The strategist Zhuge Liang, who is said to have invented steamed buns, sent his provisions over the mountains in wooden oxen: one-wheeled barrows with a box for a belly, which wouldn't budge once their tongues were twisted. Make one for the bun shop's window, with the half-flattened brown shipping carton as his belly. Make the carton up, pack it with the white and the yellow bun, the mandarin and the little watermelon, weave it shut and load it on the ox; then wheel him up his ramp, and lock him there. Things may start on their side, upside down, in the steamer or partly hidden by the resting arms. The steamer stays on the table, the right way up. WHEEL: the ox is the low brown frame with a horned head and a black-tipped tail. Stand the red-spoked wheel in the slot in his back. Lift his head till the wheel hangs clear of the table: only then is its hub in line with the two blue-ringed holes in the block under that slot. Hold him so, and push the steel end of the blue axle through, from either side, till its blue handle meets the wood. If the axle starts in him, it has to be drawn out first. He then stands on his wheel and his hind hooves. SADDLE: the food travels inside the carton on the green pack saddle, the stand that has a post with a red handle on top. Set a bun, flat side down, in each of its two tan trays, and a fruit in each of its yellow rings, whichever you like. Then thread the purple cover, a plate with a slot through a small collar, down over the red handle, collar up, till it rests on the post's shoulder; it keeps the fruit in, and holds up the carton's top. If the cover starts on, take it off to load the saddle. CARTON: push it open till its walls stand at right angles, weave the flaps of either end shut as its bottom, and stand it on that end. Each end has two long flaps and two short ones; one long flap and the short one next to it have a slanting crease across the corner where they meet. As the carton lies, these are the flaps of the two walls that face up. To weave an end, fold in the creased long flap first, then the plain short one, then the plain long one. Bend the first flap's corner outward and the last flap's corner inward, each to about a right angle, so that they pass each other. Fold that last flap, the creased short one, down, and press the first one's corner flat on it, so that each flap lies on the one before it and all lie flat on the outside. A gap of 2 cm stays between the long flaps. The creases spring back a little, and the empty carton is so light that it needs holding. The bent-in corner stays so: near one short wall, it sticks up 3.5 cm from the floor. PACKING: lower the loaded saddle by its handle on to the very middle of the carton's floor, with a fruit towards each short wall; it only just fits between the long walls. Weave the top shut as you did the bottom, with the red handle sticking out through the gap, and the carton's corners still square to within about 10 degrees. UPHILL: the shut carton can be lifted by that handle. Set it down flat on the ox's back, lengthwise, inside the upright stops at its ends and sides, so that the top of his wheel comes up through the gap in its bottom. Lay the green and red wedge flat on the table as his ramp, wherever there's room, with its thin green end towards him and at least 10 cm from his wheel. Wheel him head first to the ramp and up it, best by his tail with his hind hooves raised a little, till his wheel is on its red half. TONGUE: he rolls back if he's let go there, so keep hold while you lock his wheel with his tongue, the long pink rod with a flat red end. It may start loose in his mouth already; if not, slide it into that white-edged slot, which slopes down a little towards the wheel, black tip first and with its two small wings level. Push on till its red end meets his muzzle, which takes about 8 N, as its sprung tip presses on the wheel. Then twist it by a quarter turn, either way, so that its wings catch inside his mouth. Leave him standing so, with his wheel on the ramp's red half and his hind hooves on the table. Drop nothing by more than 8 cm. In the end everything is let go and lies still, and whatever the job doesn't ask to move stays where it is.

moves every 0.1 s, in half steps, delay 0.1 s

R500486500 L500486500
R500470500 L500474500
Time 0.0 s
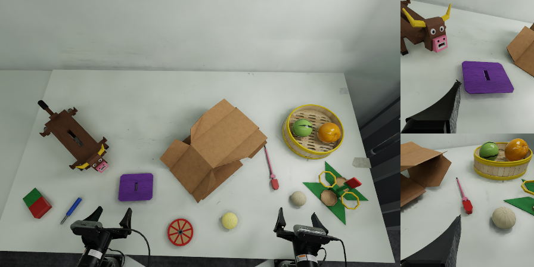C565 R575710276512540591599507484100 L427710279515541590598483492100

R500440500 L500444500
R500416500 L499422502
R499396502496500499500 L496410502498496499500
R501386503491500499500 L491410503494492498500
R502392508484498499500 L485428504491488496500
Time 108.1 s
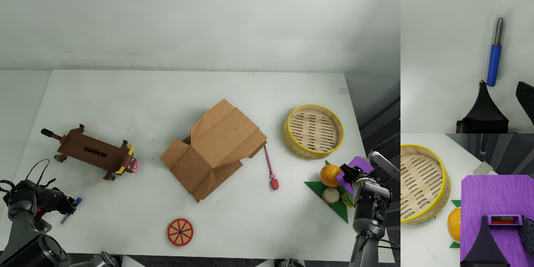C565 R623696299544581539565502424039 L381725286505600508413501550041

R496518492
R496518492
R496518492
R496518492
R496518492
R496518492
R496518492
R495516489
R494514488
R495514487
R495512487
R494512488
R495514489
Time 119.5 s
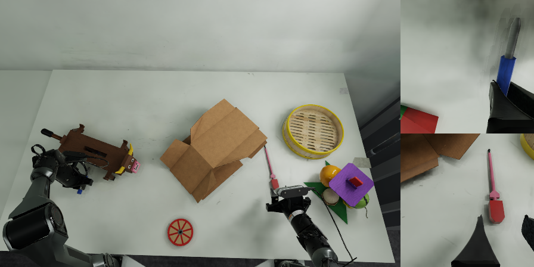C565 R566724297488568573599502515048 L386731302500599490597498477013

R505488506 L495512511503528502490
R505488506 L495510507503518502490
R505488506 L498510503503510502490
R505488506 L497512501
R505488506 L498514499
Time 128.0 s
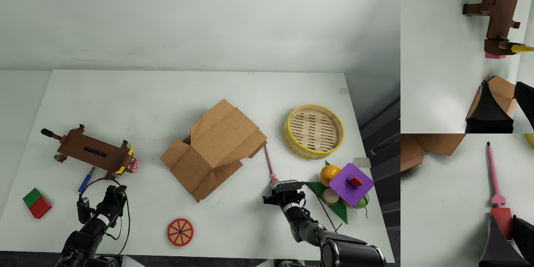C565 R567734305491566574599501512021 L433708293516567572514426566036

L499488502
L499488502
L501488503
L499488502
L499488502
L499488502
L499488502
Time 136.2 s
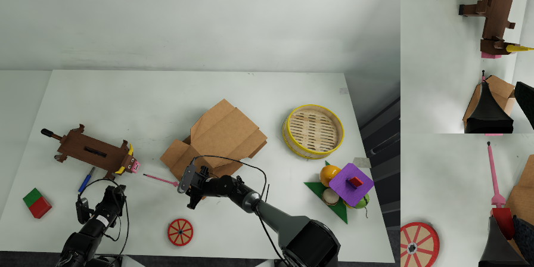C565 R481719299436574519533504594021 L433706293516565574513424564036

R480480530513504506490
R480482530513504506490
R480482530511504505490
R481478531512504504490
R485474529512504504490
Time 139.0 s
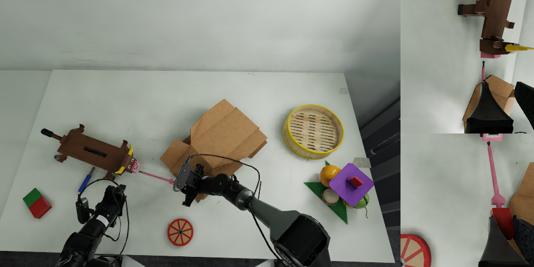C565 R477721302435573521533502594021 L433706293516565574513424564036

R498480513506504502490
R498480513508504503490
R498478513508502503490
R498478513506502502490
R496480512505502503490
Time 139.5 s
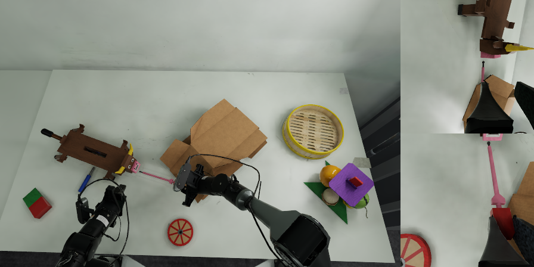C565 R478721302435573521533502594021 L433706293516565574513424564036

R496478512508502503490
R495478514508504503490
R497478515507504505490
R498478513507504505490
R496478512505502503490
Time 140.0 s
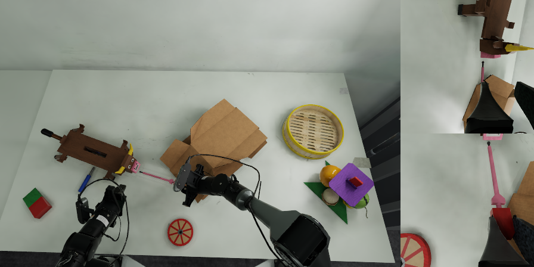C565 R477721302435573521533502594021 L433706293516565574513424564036

R496480512506502502490
R496480512506502502490
R498478513508504503490
R497478515507504505490
R497478515507504505490
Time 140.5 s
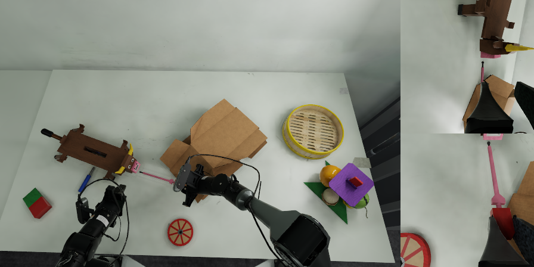C565 R478721301435573521533502595021 L433706293516565574513424564036

R496478512505504503490
R496480512506502502490
R496480512506502502490
R498478513508502503490
R497478515508504503490
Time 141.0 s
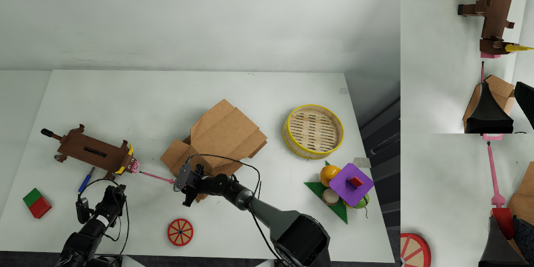C565 R478721301435573521533502595021 L433706293516565574513424564036

R497478515508504503490
R496478512505504503490
R497474515505504503490
R496472517507504505490
R496472517508502503490
R495472518508502503490
R496472517507502505490
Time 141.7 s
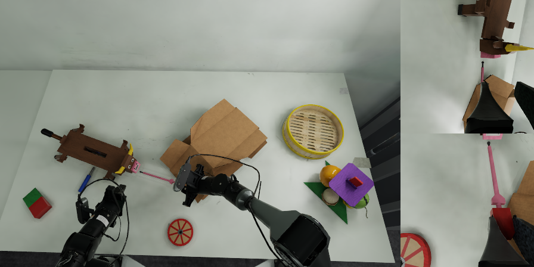C565 R478721302435573521533502594021 L433706293516565574513424564036

R494472515507502505490
R495474514507502505490
R495474514507504505490
R495474514507502505490
R495474514507504505490
R495474514507504505490
R495474514507504505490
R495474514507504505490
R495474514507504505490
R495476511505502503490
R496482509
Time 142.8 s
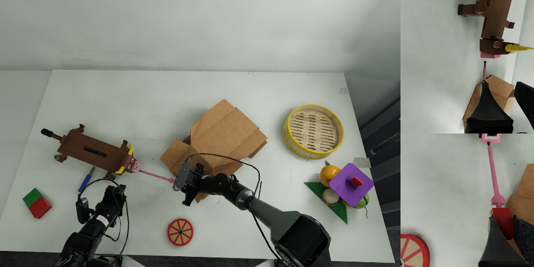C565 R477719303435572523533500594021 L433706293516565574513424564036

R498488506
R501494503
R501496503
R499496502
R499496502
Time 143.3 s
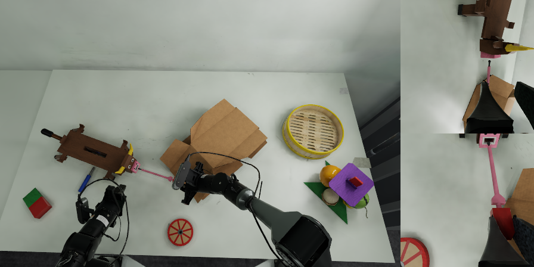C565 R477718303434572523534500594021 L433706293516565574513424564036

R499496502
R499496502
R499496502
R499496502
R501496503
R501496503
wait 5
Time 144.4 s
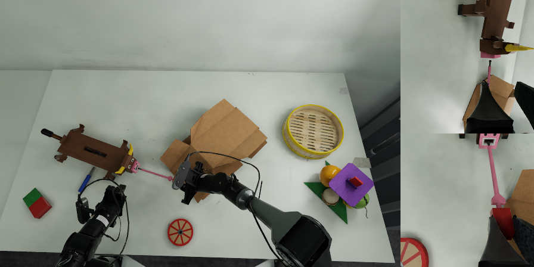C565 R477718303434572523533500594021 L433706293516565574513424564036

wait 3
R500502500
R499504502
R499506502
R498506503
R499506502
R499508502
R495508504
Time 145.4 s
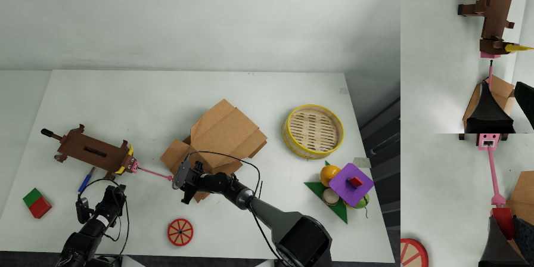C565 R477717304434571524533499594021 L433706293516565574513424564036

R489510505
R487510505
R487514505
R487516505
R485516504
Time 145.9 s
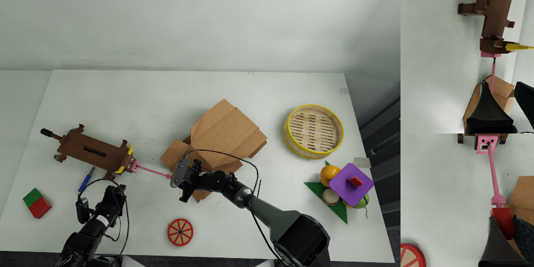C565 R475716305434571524533499594021 L433706293516565574513424564036

R483518503
R482516505
R482516505
R483518503
R483516503
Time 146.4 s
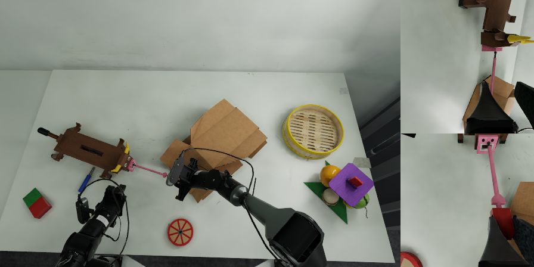C565 R471717306434571524533499594021 L433706293516565574513424564036

R483516503
R489516502
R494516501
R497518501
R498516499
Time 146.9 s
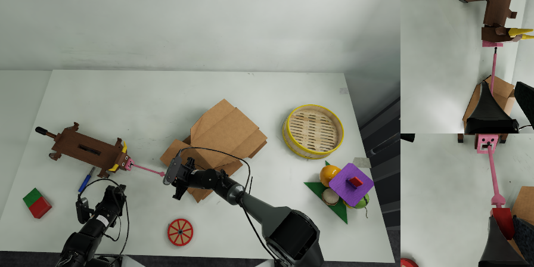C565 R470717307434571524533499594021 L433706293516565574513424564036

R498516499
R498516499
R498516499
R498516499
R498514499
R498510499
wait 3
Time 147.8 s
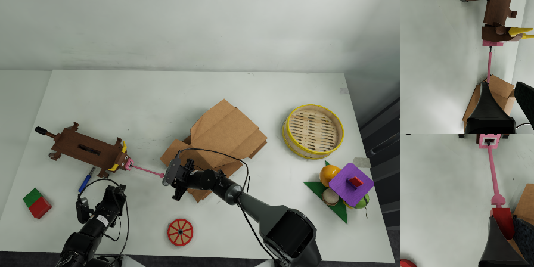C565 R469719307435572524533499594021 L433706293516565574513424564036

hold
R503498502 L492496504495500504514
R503496502 L485492507493500507514
R503494499 L472484512484498513507
R501494498 L463484515476498517500
R501494498 L451480522467498523500
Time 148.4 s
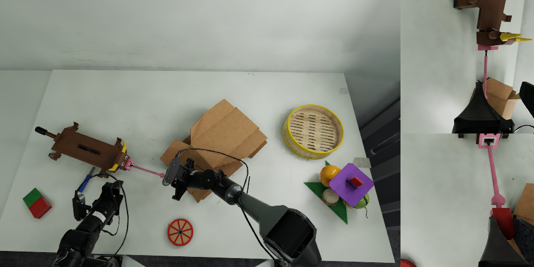C565 R469719307435572524533499594021 L429702295512569571518428567050

R501494498 L444476525463498528500
R500494500 L438482530460496530500
R497494501 L430488534458496532500
R496494502 L425504541459496535500
R494494501 L425516545460496533500
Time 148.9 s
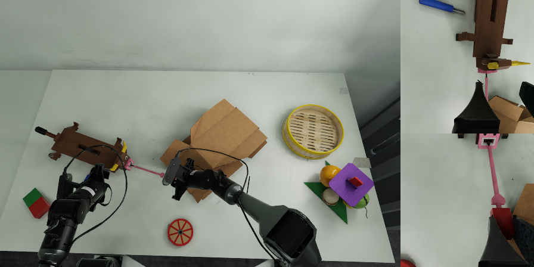C565 R469719307435572524534499594021 L418696303495585553528450582050

R497496501 L444520532471496524500
R496498499 L447528534474496521500
R494500501 L447532541472496522500
R494500498 L452532537475496519500
R494498498 L448538540476496520500
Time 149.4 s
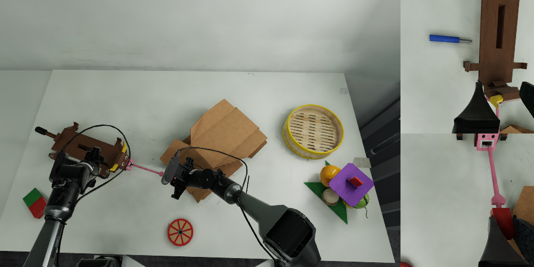C565 R468719308435572524534499594021 L408701313480591536534472590050

R494498498 L448540540476496520500
R494498498 L450540541477494518500
R496498499 L454536534479494517500
L460532526481494514500
L465528519482494512500
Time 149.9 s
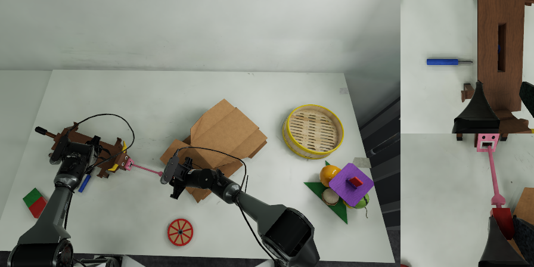C565 R468719308435572524534499594021 L400707322469592525536486592050

L471524514486494510500
L474520509487496508500
L479516505491496506500
L480514501491496506500
L482516502491496506500
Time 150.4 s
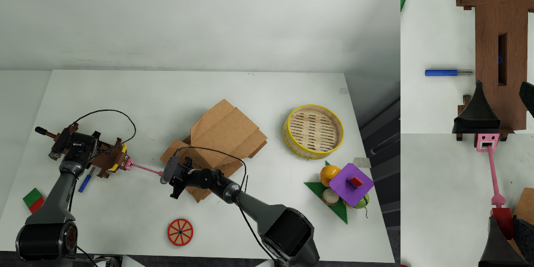C565 R468719308435572524534499594021 L397709326465591521536493593050

L481516504491496506500
L481516504491494506500
L480514501492494504500
L483512496492494504500
L487510494493496503500
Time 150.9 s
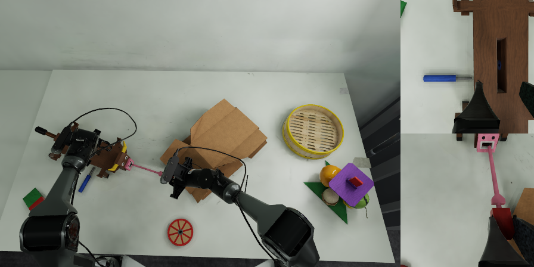C565 R468719308435572524534499594021 L395711328462591518536496593050

L490508493494496501500
L491508492494496501500
L491510492494496501500
L491510492494496501500
L491510492494496501500
L491510492494496501500
L491508492494496501500
L491508492494496501500
L493506493
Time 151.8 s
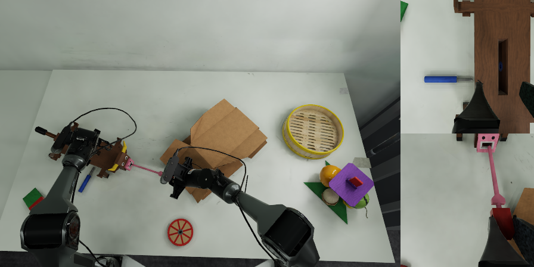C565 R468719308435572524534499594021 L394711328462591517535498594050

L495506494
L495506494
L493504495
L493504495
L495504497
L496504495
L498504496
L495504497
L498502496
L498502496
L496504495
L497504498
L497502498
L497502498
L497502498
R499500497 L492512497
L490520498
R499500497 L486530500
R501502496 L484538499
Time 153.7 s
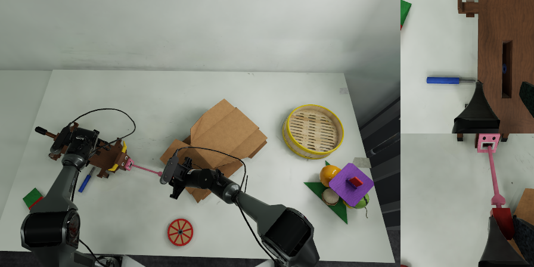C565 R467718308435572524534499594021 L393713327461591514534499594050

R501502496 L484544501
L483544503
L483544503
L483544503
L486540503
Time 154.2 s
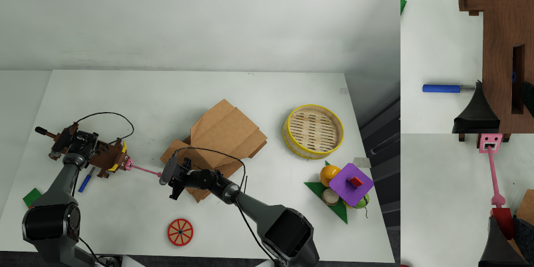C565 R467718307435572524533499594021 L389720328461591514534500594050

L487536501498500499500
L493524500
L497516498
L498510499
L500508500
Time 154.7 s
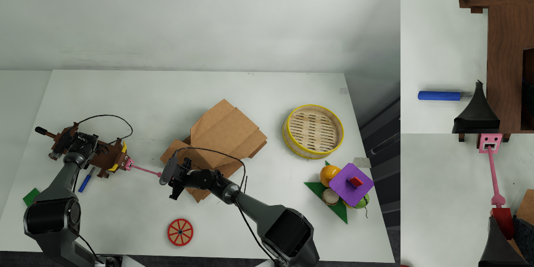C565 R467718307434572524533500594021 L388724328461591513533501594050

L500508500500502500460
L501508498500502500460
L501506498500502500460
L499508497500500500460
L501506498500500500460
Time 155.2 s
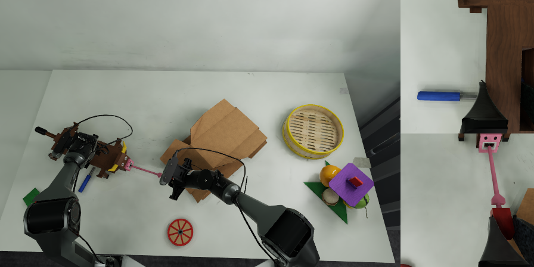C565 R467718307434572523533500594021 L388724329461591513533500594041

L501510498
L499514497
L501512498
L501512498
R498500503 L501512498
R495500504 L499512497
R492500504 L499512497
R489500505 L501512498
R488500506 L501512498
R485500507 L499512497
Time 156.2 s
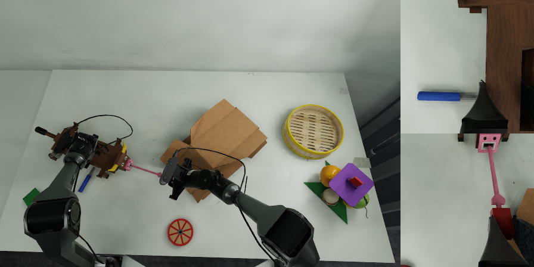C565 R467718307435572524534500594021 L387724329461591513533500594041

R485502507 L499512497
R483502507 L501512498
R482502509 L501512498
R479502510 L499512497
R477502508 L501512498
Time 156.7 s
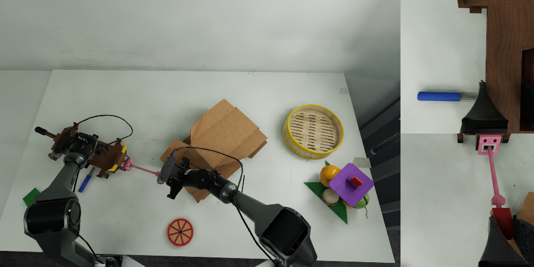C565 R465719308435572524534500594021 L387724329461591513533501594041

R475500507 L501512498
R477500508 L501512498
R477500508 L501512498
R477500508 L501512498
R477500508501498503490 L501512498
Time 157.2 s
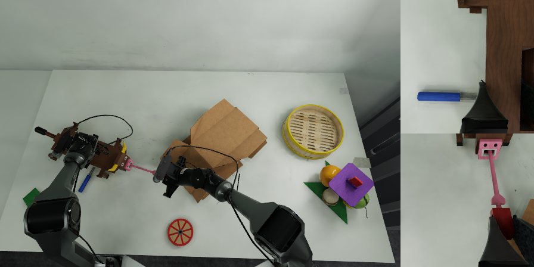C565 R461719309435572524534500594021 L387724329461591513533501594041

R482500505 L501510498
R487500505 L502510497
R489498505 L502510497
R491498503 L502510497
R492496504 L502510497
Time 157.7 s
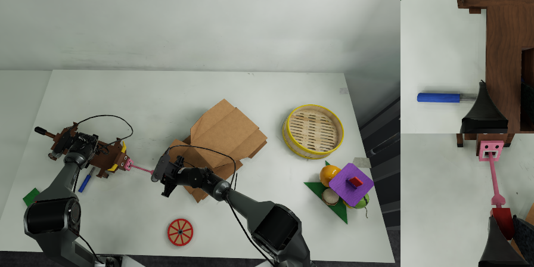C565 R460720309434572524534500594021 L387724329460591514534500594041

R492498504 L502510497
R492496504 L502510497
R492496504 L502510497
R492498504 L502510497
R491498503 L502510497
R491496503 L502510497
R492496504 L502510497
R492496504 L502510497
R492496504 L502510497
R492496504 L502510497
R488498506 L502510497
R487498508 L502510497
R488498506 L505510496
R487498505 L508510496
R486498503 L506508495
R484498501 L506508495
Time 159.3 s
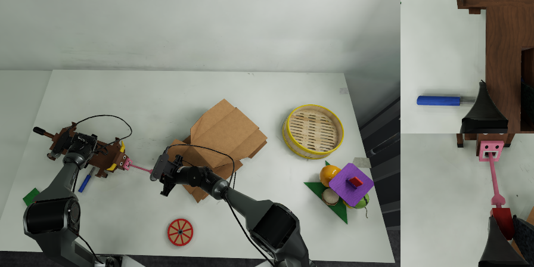C565 R459720310434572523533500594021 L386724329459590515533500594041

R483498503 L508508496
R479498505 L509508494
R482498505 L509508494
R486500503 L512508494
R487500501 L513508495
